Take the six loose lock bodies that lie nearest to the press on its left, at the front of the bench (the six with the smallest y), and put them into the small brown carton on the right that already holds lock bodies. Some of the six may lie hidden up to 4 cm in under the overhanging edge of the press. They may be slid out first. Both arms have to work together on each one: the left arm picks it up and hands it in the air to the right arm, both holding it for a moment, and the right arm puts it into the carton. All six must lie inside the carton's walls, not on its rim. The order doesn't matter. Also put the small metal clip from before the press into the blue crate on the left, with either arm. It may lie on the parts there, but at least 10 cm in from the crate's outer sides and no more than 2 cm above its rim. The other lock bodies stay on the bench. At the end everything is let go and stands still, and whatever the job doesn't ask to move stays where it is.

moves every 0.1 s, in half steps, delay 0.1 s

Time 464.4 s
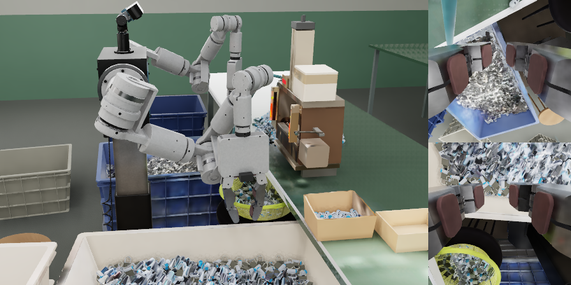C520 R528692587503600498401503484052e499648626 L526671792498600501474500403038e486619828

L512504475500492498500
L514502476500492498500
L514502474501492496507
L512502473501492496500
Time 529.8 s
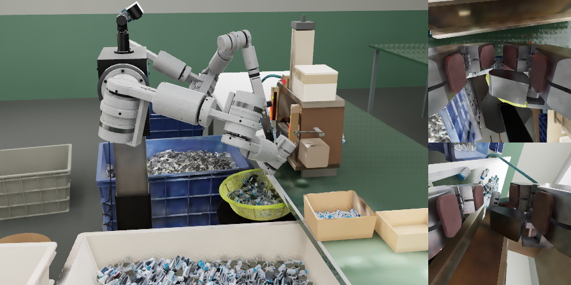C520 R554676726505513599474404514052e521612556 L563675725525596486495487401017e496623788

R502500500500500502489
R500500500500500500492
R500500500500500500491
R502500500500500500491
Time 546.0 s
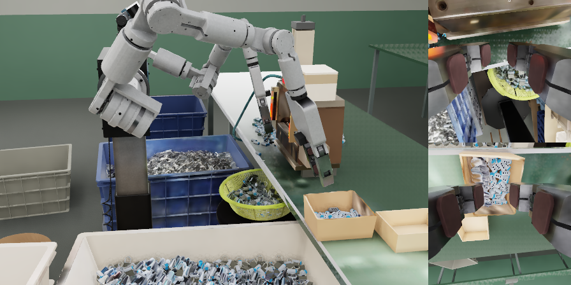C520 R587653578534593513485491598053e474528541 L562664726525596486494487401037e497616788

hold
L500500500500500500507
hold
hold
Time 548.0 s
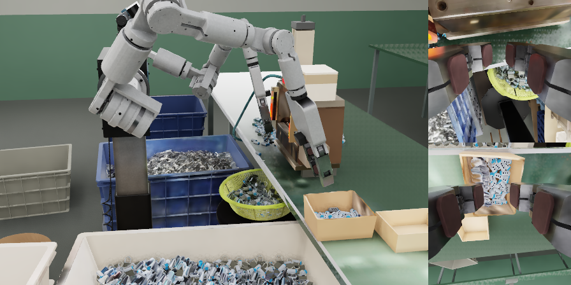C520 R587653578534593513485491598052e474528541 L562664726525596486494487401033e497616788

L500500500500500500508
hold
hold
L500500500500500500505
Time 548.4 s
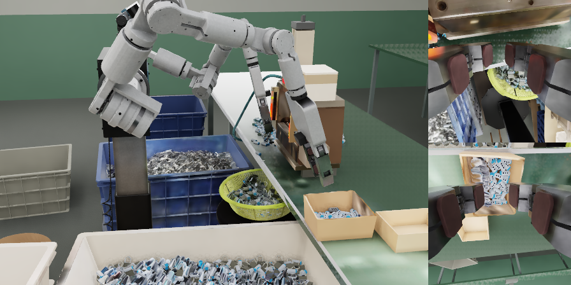C520 R587653578534593513485491598051e474528541 L562664726525596486494487401035e497616788

hold
hold
hold
hold
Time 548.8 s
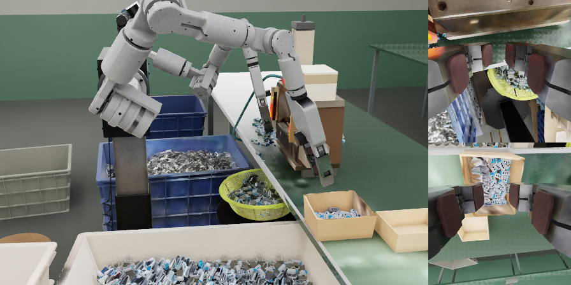C520 R587653578534593513485491598053e474528541 L562664726525596486494487401034e497616788

L500500500500500500505
hold
hold
L500500500500500500505
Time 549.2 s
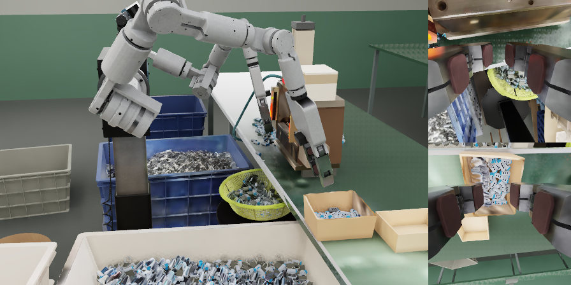C520 R587653578534593513485491598053e474528541 L562664726525596486494487401034e497616788

L500500500500500500505
hold
hold
L500500500500500500508
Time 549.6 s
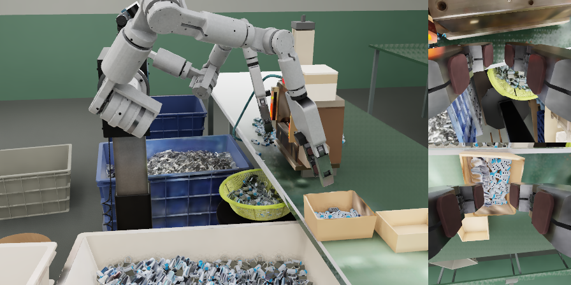C520 R587653578534593513485491598051e474528541 L562664726525596486494487401035e497616788

hold
hold
hold
L500500500500500500506
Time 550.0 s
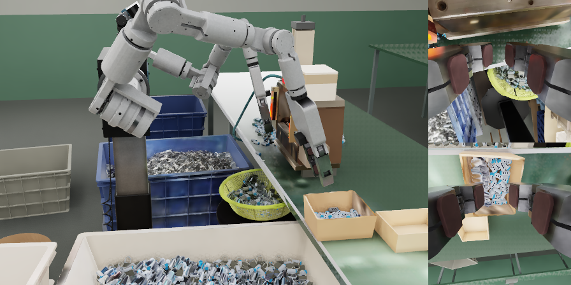C520 R587653578534593513485491598052e474528541 L562664726525596486494486401035e497616788

hold
hold
hold
L500500500500500500508
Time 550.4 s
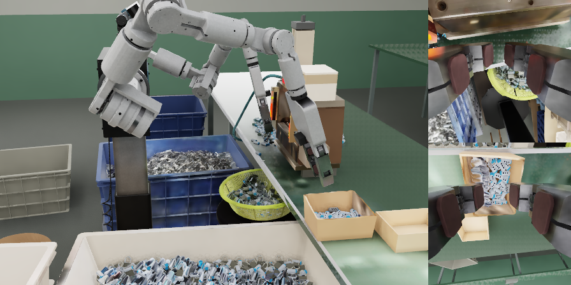C520 R587653578534593513485491598053e474528541 L562664726525596486494486401035e497616788

hold
hold
hold
L500500500500500500507
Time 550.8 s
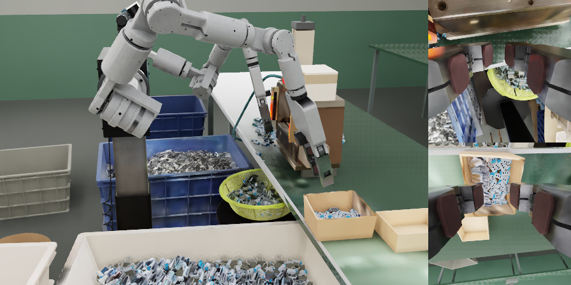C520 R587653578534593513485491598052e474528541 L562664726525596486494486401035e497616788

hold
hold
hold
L500500500500500500507
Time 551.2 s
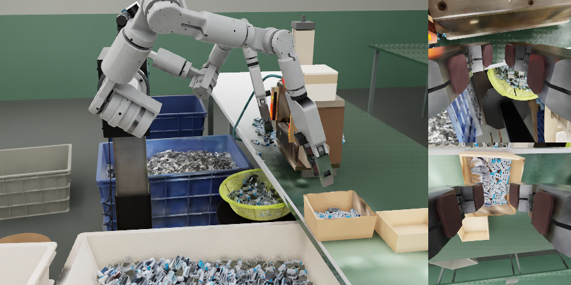C520 R587653578534593513485491598051e474528541 L562664726525596486494486401036e497616788

hold
hold
hold
L500500500500500500506
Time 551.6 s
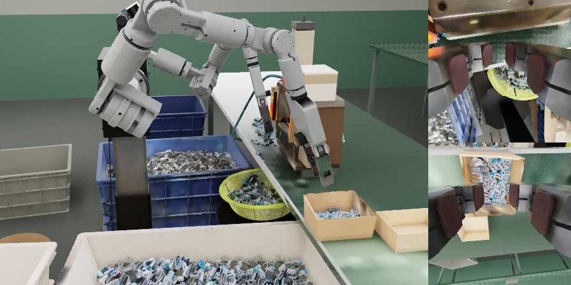C520 R587653578534593513485491598052e474528541 L562664726525596485494486401037e497616788

hold
hold
L500500500500500500505
hold
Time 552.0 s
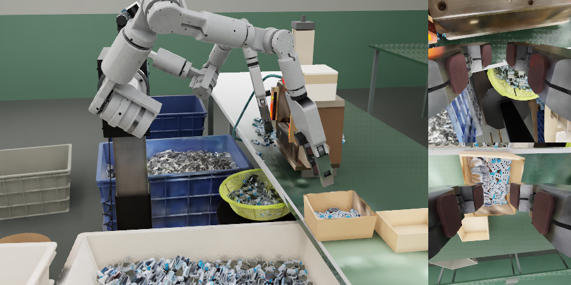C520 R587653578534593513485491598053e474528541 L562664726525596485494486401039e497616788

hold
hold
L500500500500500500505
L500500500500500500505
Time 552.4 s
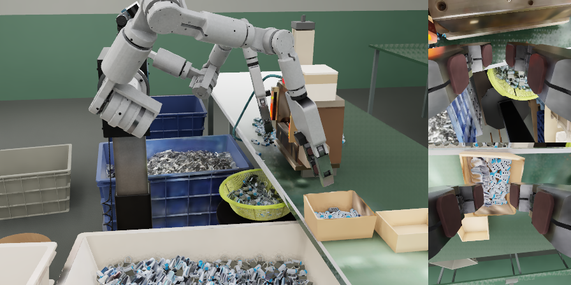C520 R587653578534593513485491598052e474528541 L562664726525596485494486401037e497616788

hold
hold
hold
L500500500500500500507
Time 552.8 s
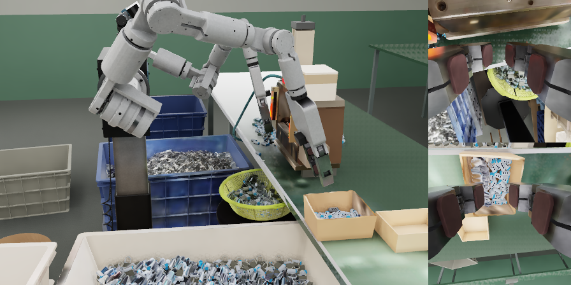C520 R587653578534593513485491598051e474528541 L562664726525596485494486401037e497616788

hold
hold
L500500500500500500507
hold
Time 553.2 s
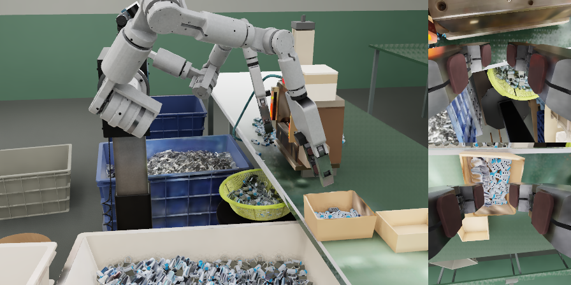C520 R587653578534593513485491598052e474528541 L562664726525596485494486401039e497616788

hold
hold
L500500500500500500507
hold
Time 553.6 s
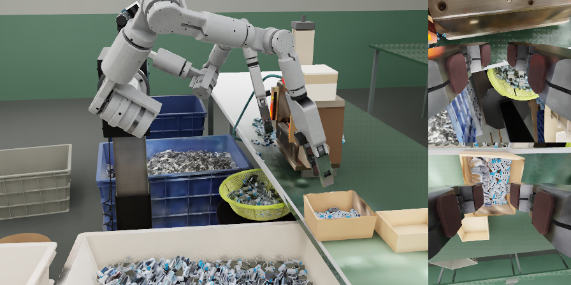C520 R587653578534593513485491598053e474528541 L562664726525596485494486401040e497616788

hold
hold
L500500500500500500506
hold
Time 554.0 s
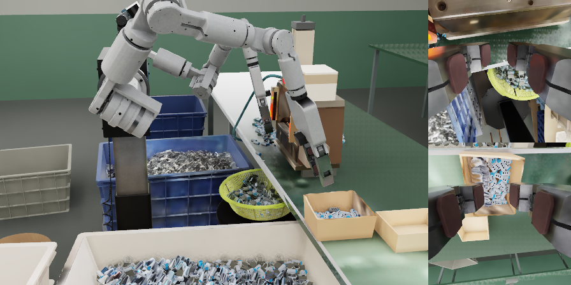C520 R587653578534593513485491598051e474528541 L562664726525596485494486401039e497616788

hold
L500500500500500500508
hold
hold
